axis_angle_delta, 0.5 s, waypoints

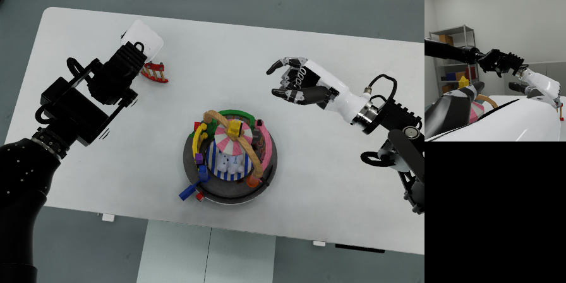R 469 -81 239, -20 93 31, 97 24 -9, 34, tips -26 133 202, -32 182 214, -39 127 163, -60 130 156, -82 134 150. L 600 214 61, 6 16 -99, 93 -37 -1, 28, tips 28 114 189, 30 179 200, 37 127 148, 58 132 142, 80 136 135. Camera 184 -1 773, 29 4 -96, 9 -100 -1

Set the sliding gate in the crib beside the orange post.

right position: 0.0 0.0 0.0; rotation: -0.96 -0.20 -0.18 0.1; gripper: 4.0; thumb: 0.0 0.0 0.0; index: 0.0 0.0 0.0; middle: 0.0 0.0 0.0; little: 0.0 0.0 0.0
left position: 0.3 0.6 -2.5; rotation: 0.12 -0.43 0.90 0.5; gripper: 3.4; thumb: 0.0 0.1 0.0; index: 0.0 0.0 0.0; middle: 0.0 0.0 0.0
